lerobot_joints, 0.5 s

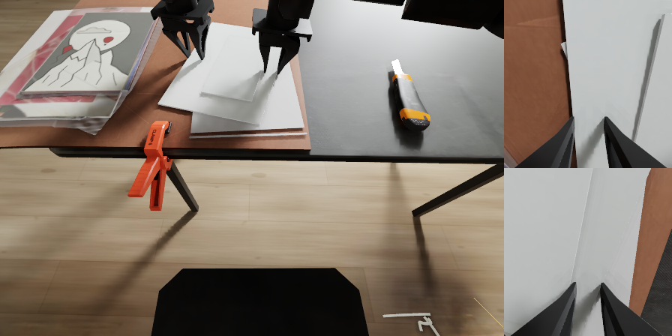R joints -88 12 94 -75 -112 -63 68, 633 -21 22, -1 11 -99, -2 -99 -11, 25. L joints 96 -22 -111 67 113 25 -72, 683 146 22, -1 -4 -100, -27 -96 4, 30. Torso joints 200. Base. Camera 218 24 317, 51 0 -86, 0 -100 0
{"right_j1.pos": -88.3, "right_j2.pos": 11.8, "right_j3.pos": 93.6, "right_j4.pos": -75.4, "right_j5.pos": -112.0, "right_j6.pos": -62.6, "right_j7.pos": 68.4, "right_grip.pos": 25, "left_j1.pos": 96.1, "left_j2.pos": -22.2, "left_j3.pos": -111.5, "left_j4.pos": 67.1, "left_j5.pos": 113.0, "left_j6.pos": 24.8, "left_j7.pos": -71.8, "left_grip.pos": 30, "t1.pos": 200.0, "forward.pos": 0.0, "left.pos": 0.0, "turn_left.pos": 0.0}

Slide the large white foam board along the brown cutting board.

{"right_j1.pos": -88.6, "right_j2.pos": 7.4, "right_j3.pos": 94.7, "right_j4.pos": -67.1, "right_j5.pos": -111.2, "right_j6.pos": -57.8, "right_j7.pos": 70.4, "right_grip.pos": 24, "left_j1.pos": 95.7, "left_j2.pos": -22.2, "left_j3.pos": -112.0, "left_j4.pos": 61.5, "left_j5.pos": 113.0, "left_j6.pos": 20.3, "left_j7.pos": -73.3, "left_grip.pos": 30, "t1.pos": 200.0, "forward.pos": 0.0, "left.pos": 0.0, "turn_left.pos": 0.0}
